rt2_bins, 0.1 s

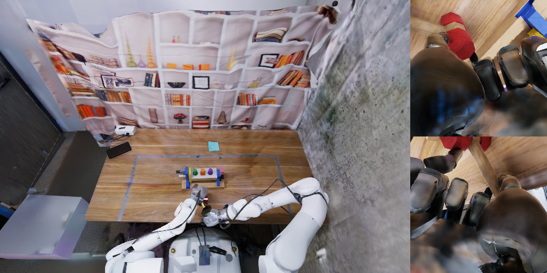R 323 -10 35, 25 6 -97, 20 -98 -1, 16, tips 45 -154 235, 46 -178 234, 36 -146 143, 59 -145 137, 72 -151 119. L 413 12 69, 0 -1 -100, 99 -12 0, 39, tips -46 149 225, -46 203 224, -21 159 126, 2 160 127, 18 171 111. Camera -65 37 1289, 62 -3 -78, -2 -100 2

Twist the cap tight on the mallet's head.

0 128 128 128 128 128 128 255 128 128 128 128 128 128 128 128 128 128 128 128 128 128 128 128 128 127 129 128 126 161 128 128 128 128 128 128 128 128 128 128 128 128 128 128 128
